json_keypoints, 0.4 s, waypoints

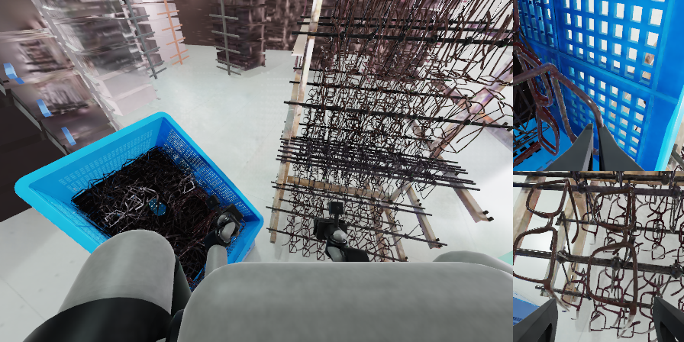R 417 -206 594, 80 0 -60, -5 -100 -7, 60. L 483 163 564, 79 -3 -61, 38 -76 53, 4. Base. Camera 66 60 1238, 70 0 -72, 0 -100 0
{"right": {"points": [321.0, -205.8, 665.9, 419.5, -166.4, 597.2, 415.3, -245.6, 591.7]}, "left": {"points": [387.5, 166.1, 637.2, 487.2, 154.0, 570.4, 478.2, 171.9, 558.0]}, "base": [0.0, 0.0, 0.000]}

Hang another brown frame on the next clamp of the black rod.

{"right": {"points": [285.4, -228.2, 675.1, 369.6, -146.2, 628.3, 388.6, -219.4, 602.4]}, "left": {"points": [351.4, 153.3, 695.8, 448.3, 101.7, 646.3, 445.7, 115.0, 631.5]}, "base": [-0.2, 0.0, 0.000]}
